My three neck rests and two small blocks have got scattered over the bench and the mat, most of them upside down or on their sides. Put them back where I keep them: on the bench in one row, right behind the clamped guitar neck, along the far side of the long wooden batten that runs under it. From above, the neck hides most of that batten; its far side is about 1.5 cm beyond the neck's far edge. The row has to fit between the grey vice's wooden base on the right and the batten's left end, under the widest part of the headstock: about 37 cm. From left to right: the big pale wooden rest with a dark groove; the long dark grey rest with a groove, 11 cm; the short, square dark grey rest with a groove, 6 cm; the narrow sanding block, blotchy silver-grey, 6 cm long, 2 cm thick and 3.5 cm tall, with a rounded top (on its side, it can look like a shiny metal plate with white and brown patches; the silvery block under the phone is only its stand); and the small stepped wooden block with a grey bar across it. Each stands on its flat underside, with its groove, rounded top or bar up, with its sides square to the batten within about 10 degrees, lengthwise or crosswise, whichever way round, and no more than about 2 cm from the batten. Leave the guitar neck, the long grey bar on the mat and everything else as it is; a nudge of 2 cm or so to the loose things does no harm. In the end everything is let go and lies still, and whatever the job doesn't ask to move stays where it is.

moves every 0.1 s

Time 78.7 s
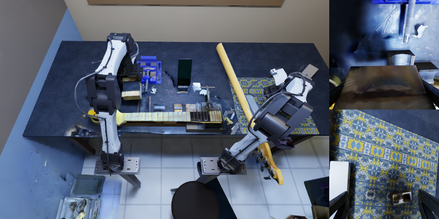C561 R642687381514584552593470523088 L461685391507600495600493502085

R517535470473505512500 L473520479482504506490
R523534474473505512500 L473519479481504505490
R526536472472506513500 L480522480482504504490
R523536468470506514500 L484523481483503503490
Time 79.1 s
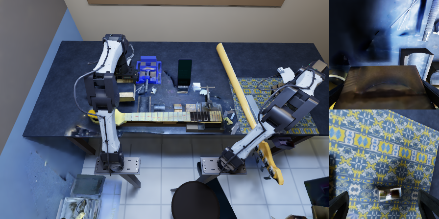C561 R655690383515590540593474524088 L454689391502599489600498501085

R513533467473506513500 L492520481484503502490
R510533465473505514500 L498529482483503501490
R508533464473505515500 L500538482482503501490
R503529467476505514500 L500536482483502501490
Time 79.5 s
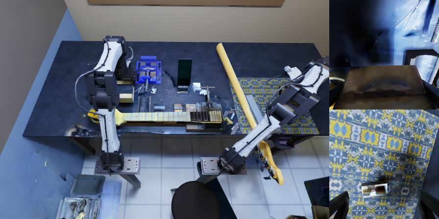C561 R667693384516595529594477525088 L452693391501599486600499500085

R500531465476505514500 L500532481484502501490
R495530463476505515500 L501524482486502500490
R493526466479504514500 L501519482486502500490
R491528465480505515500 L501518481486501500490
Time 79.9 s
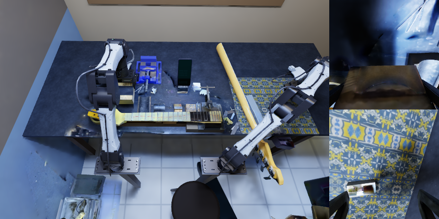C561 R673694385516596521595479525088 L452697391501599484600499500085

R486529462479505516500 L501517480486501500490
R483531463480504516500 L501515480486501500490
R477535462480504517500 L501514479486501500490
R471536460480504519500 L501514478486501500490
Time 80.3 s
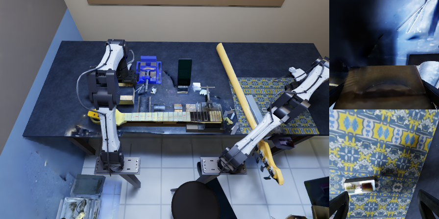C561 R674697383514598516595482525088 L452698391501599483600499500085

R474533464482503517500 L501512479486501500490
R477532466484503515500 L501507481489501500490
R477534467484503515500 L500501486493501500490
R478530468485504514500 L500497491496501500490
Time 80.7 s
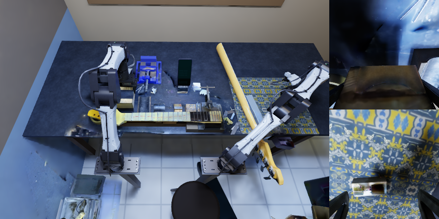C561 R671705380506599509596492526088 L452702387501596473600499499085

R485511473489504509500 L500496495
R487505475490503508500 L500497498
R486504474490503508500 L500497501
R485504474489503509500 L500498502
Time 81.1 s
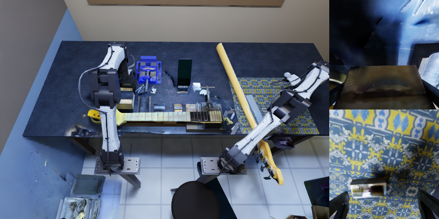C561 R671705381507599510596491526088 L452701385500596471600499499085

R484507473489504509500 L501498503
R484509473489504510500 L500498503
R482515472488503511500 L500498503
R484508478491503509500 L500498503
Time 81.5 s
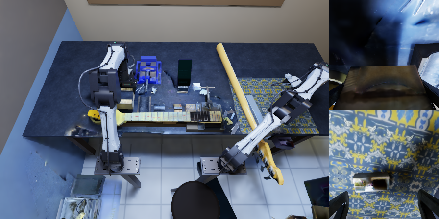C561 R671705377504600505597494525088 L452701385500596471600499499085

R486507485493502507500 L500499502
R487504490495501506500 L500499502
R491501495497500504500
R495499498
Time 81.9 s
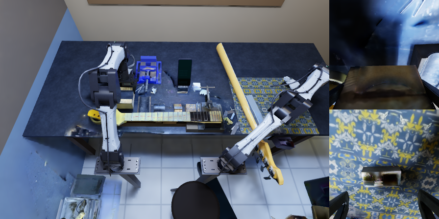C561 R668706373499600500597501524088 L452701386500596472600499499085

R498499500
R500501502
R499505501
R500505501
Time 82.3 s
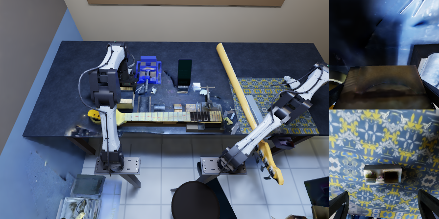C561 R668705373499600500597501524088 L452701386500596472600499499085

R501505501
R501504501
R501501501
R501497502
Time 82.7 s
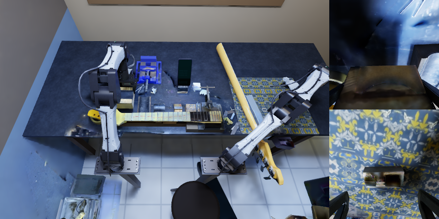C561 R667707373498600499597503524088 L452701386500596472600499499085

R501495502
R501495501
R500497500
R500498500
R499498501
R499498501
R499501500 L501503502501499501490
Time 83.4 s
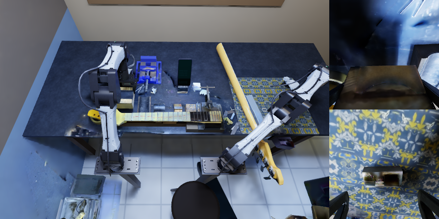C561 R668707373498600499597502524088 L452701386500596472600499499085

R498503499501499499500 L502506503
R499504500501498498500 L501514503
R503498504504498495500 L501521501
R509494508505498493500 L501529499
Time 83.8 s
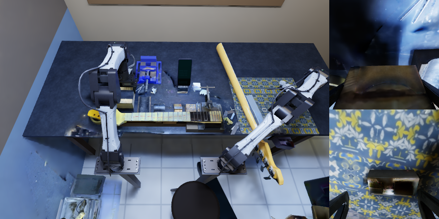C561 R665713371494600496597507524088 L452703387501597474600499499085

R509495507505498493500 L501532497
R508498507504499494500 L501531497
R506500505503499495500 L501529495
R506499505503499495500 L500525491
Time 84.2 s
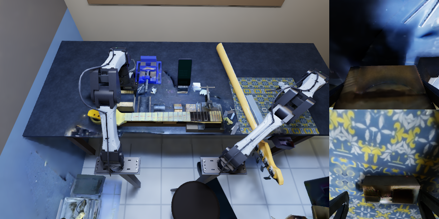C561 R666716371496600497597505524088 L452710386501597474600499499085

R506498505503499495500 L500520487
R506497505503499496500 L501515486
R506496505503499495500 L501508487
R506496504503499496500 L501503493
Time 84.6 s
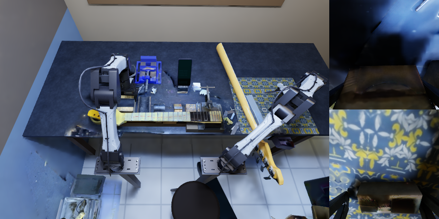C561 R666719372497600498597504524088 L452715382500596471600499499085

R504498503502499496500 L501502496
R504496503502499497500 L501502499
R504496503502499497500 L502502499
R504496503502499497500 L502502499
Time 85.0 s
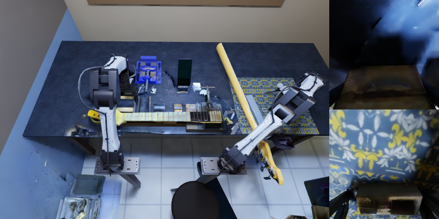C561 R666719372497600499597503524088 L452715382500596471600500499085

R504496503502499497500 L502502499
R503496502 L502502499
R503495502 L502502499
R503496502501499498494 L502502500501499500514
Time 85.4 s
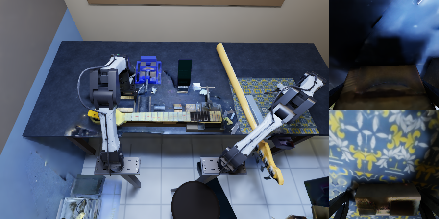C561 R666719372498600499597502525087 L452715381500596472600500499085

R503495502501499499494 L502502500501500500509
R502495501500499499460 L502498501500500500507
R501495501500500499461 L501493501
R501492501501500498478 L500478506
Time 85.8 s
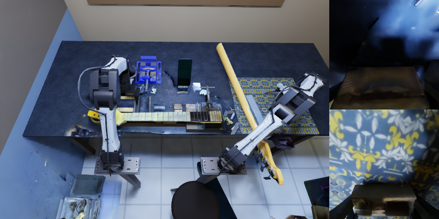C561 R667719372499600500597501525062 L453715382500596473600500499094

R501489501502500497483 L499464509
R501474501503500495483 L499456511
R501461501505500493483 L499458505497500500500
R496454501505501494490 L499472496494500500500
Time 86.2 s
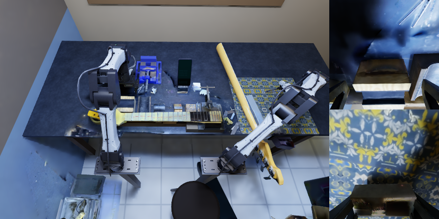C561 R667711373504600504597496525062 L453702388500598479600500499094

R490453500504502495490 L499485491493500500500
R490470499502502498490 L499497488492500500500
R474485498499504504490 L505498489496499499500
R461497498496507509490 L511496490500498498500
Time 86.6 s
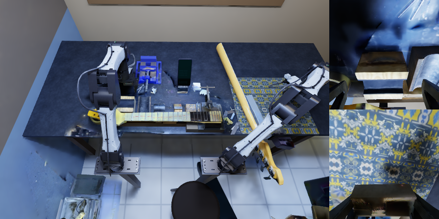C561 R665699373508599508597490524062 L453700386500597476600500500094

R455500497496508511490 L514495490502498498500
R451496499497509512490 L522487490508498496464
R450492499498511512490 L528481492513497494464
R448491499498512512490 L533479491516496493480
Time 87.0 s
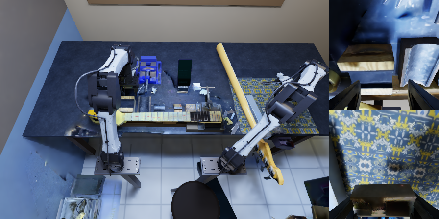C561 R653699373501600504598498519062 L458699382501598479600499500060

R460494499498510510490 L525483497513496494500
R458496499498510511490 L526485499513495493500
R456496499497510513490 L527488499513494493500
R449496497496511515490 L533487493514494493500
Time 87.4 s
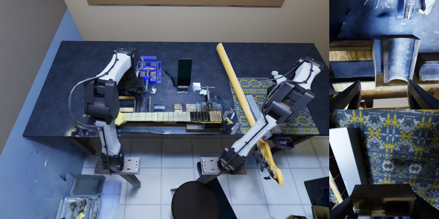C561 R641696373492600502599508511062 L468694378507600494600493503059

R458496499497509512490 L527486497513496494500
R456495498497509513490 L528483500514495493500
R454495497496510514490 L528484500514494493500
R448494496496511515490 L532484496515494492500
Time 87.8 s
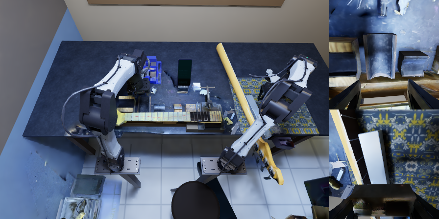C561 R631694373484599501599516505062 L476690375511599505599489505059

R456495497496509513490 L527486498513496494500
R455494497496509514490 L526484500514495493500
R454493498495510514490 L527484501515494493500
R447494496494511516490 L532483496516494493500
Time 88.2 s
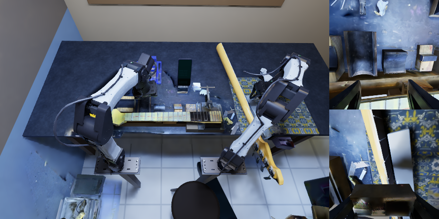C561 R617692373473596500596527497062 L486685370518597519598481505059

R456495496495509514490 L525484500513495494500
R455493496495510514490 L524483503514494494500
R455493496495511515490 L525483504515493494500
R448492496494511517490 L529483500517493494500
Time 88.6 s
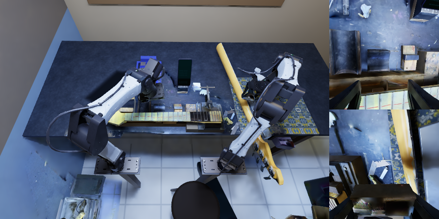C561 R606690372464593499593536490062 L495681366522593530597476504059

R456493497494509514490 L524483502515494495500
R455492498494509515490 L523481504516493494500
R454492497494510515490 L524480505517492494500
R447492495493511517490 L530479501518492493500
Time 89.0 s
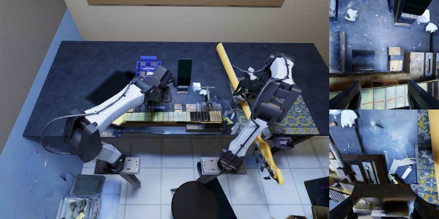C561 R593689372454589499588545483062 L504678363525587542596471503059

R457492496494509515490 L524481503515493494500
R457492498494509515490 L523479505516492493500
R456492499493510516490 L524479505517491493500
R448492497491511518490 L530477501519492493500
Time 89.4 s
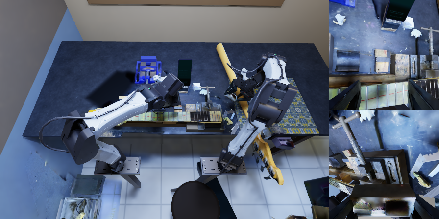C561 R581687372444583498581554476062 L513674359528580553594466502059

R458492499493509515490 L524479503516493493500
R459491500493510515490 L521478506516491493500
R458490501493511515490 L521478505516491493500
R450490500491511517490 L527477502518491493500
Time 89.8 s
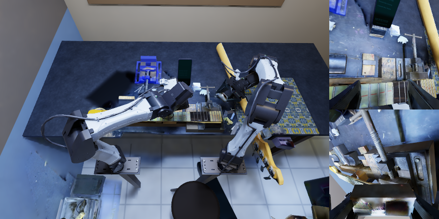C561 R569684371435576498572561467062 L521669356530571563592461500059

R460492501493508514490 L522482503514493494500
R461491502492509515490 L516485508511492495500
R460491502490511516490 L511487511510493496500
R455491500489511517490 L512487509509494496500
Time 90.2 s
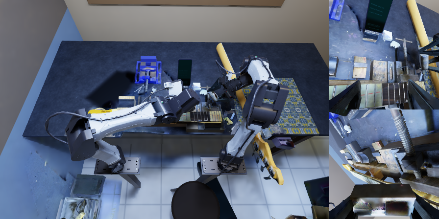C561 R558683371427568497563566459062 L525667355530565570591458500059

R449489501487511517490 L512489509508496497500
R451488502486512517490 L509492511506496498500
R456489503486512516490 L507494513505497498500
R470492503489510513490 L506494511504497498500
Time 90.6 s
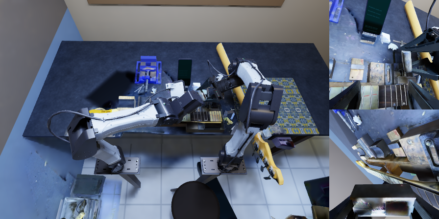C561 R544680370419559496552567447062 L527666355530562572590457500059

R475492504491509511490 L507497513504498498500
R477493504492508510490 L508501515503498499500
R475493502493506510490 L508504516503498500500
R477494501493505509490 L508505515
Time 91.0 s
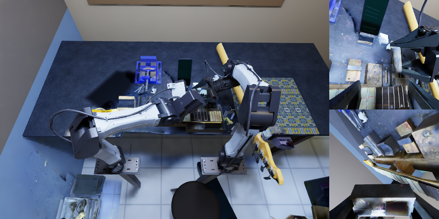C561 R538679371416554498545567441062 L529667356531562573590456500059

R481495502494505508490 L506503515
R485495502495505508490 L505502514
R486495501495504507490 L505503513
R486495501496503507490 L506505512501500501500
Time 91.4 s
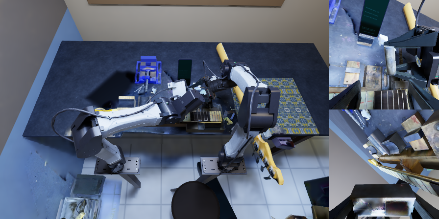C561 R534678371414551499540567437062 L529668358530561573589455500059

R486496500496503507490 L506507512
R487497499496503506490 L506507512
R490497500496502506490 L505504511
R493497501497501505490 L505501510
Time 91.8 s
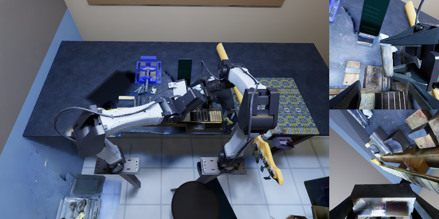C561 R532678371413549500537566435062 L530669359530562573590456501059

R494498500498501504490 L504500509
R495498500498501504490 L504501508
R495498499498500504490 L504501508
R495498498498500504490 L503501508
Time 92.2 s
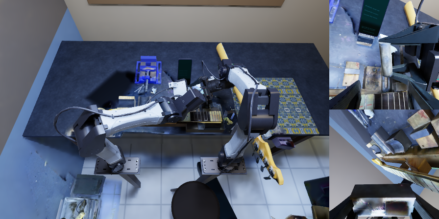C561 R532677371412548501536566435062 L530670360530562573590456500059

R496499498498500503490 L503500507
R497500499 L503498505
L503497502
L502496501
